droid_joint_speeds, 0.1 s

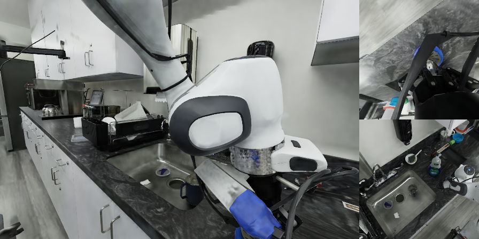R joints -31 29 -4 -119 15 164 -17, 532 -392 197, 25 -15 -96, 52 85 1, 28. Camera 204 -410 471, 78 61 -16, 62 -79 3

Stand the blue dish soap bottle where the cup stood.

[0.83, -0.59, -0.68, -0.23, -0.65, -0.27, 1.44, 0.68]
